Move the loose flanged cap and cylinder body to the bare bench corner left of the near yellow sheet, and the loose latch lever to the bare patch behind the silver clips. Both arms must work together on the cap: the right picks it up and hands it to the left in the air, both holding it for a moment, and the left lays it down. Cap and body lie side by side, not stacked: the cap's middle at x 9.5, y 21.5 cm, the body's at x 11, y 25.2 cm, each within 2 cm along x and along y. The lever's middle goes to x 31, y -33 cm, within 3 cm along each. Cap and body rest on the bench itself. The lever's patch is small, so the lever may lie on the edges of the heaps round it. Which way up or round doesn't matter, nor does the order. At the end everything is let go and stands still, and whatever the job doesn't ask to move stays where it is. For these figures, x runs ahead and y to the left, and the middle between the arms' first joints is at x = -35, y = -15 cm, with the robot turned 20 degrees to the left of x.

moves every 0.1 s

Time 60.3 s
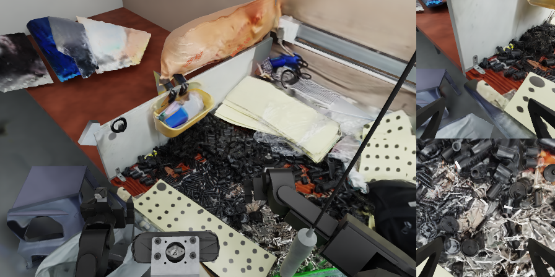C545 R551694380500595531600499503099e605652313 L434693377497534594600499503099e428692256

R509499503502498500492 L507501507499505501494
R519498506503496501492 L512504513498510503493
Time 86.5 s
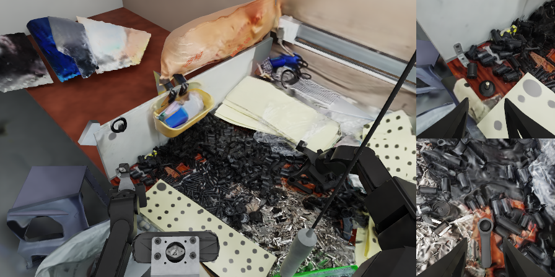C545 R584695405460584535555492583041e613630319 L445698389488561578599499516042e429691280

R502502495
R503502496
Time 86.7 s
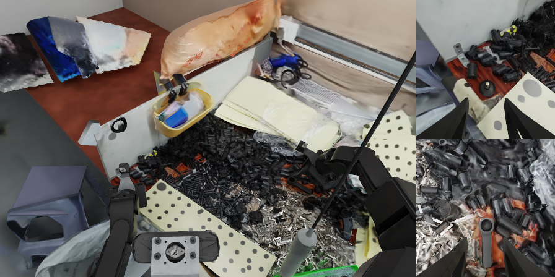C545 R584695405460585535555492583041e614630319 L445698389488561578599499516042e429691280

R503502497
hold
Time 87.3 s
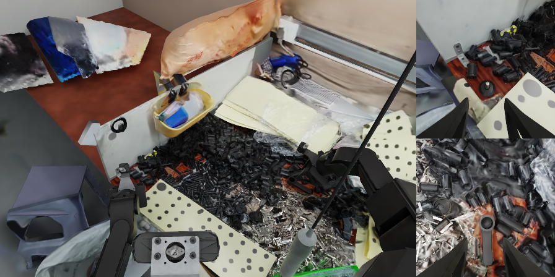C545 R585696404460585535555492583041e614630318 L445698389488561578599499516042e429691280

hold
hold
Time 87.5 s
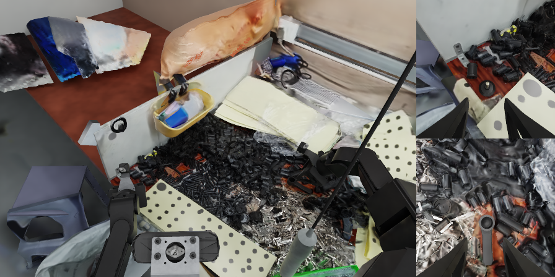C545 R585696404460585535555492583041e614630318 L445698389488561578599499516042e429691280

hold
hold
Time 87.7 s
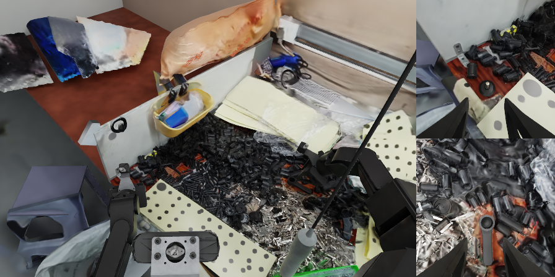C545 R585696404460585535555492583041e614630318 L445698389488561578599499516042e429691280

hold
hold
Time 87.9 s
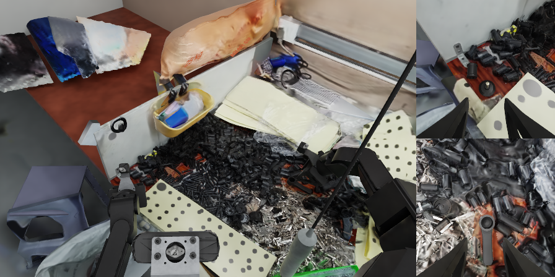C545 R585696404460585535555492583041e614630318 L445698389488561578599499516042e429691280

hold
hold
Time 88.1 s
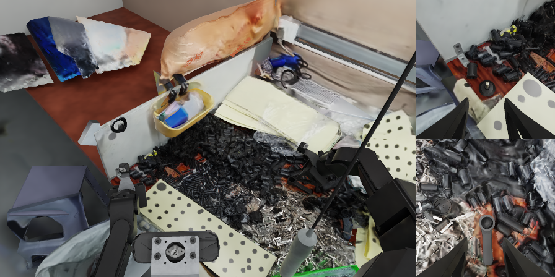C545 R585696404460585535555492583041e614630318 L445698389488561578599499516042e429691280

done
